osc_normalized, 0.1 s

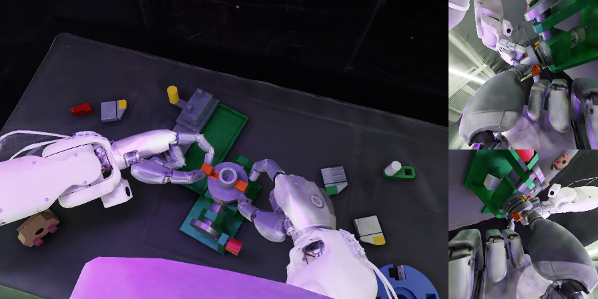R 387 9 171, 21 69 -70, -95 30 1, 30, tips -45 -74 199, -41 -110 199, -21 -75 99, -2 -79 92, 15 -87 82. L 405 91 171, -20 -95 -26, 96 -13 -25, 13, tips -41 86 193, -42 109 195, -20 75 102, 0 77 96, 19 83 84. Camera 187 3 796, 38 9 -92, 24 -97 0

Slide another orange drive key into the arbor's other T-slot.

[0.000, 0.000, 0.000, 0.000, 0.000, 0.000, 0.33, 0.000, 0.000, 0.000, 0.000, 0.000, 0.000, 0.000, 0.000, 0.000, 0.000, 0.000, 0.000, 0.000, 0.000, 0.000, -0.004, -0.016, -0.001, -0.004, 0.001, -0.007, 1.00, 0.000, 0.000, 0.000, 0.000, 0.000, 0.000, 0.000, 0.000, 0.000, 0.000, 0.000, 0.000, 0.000, 0.000, 0.000]
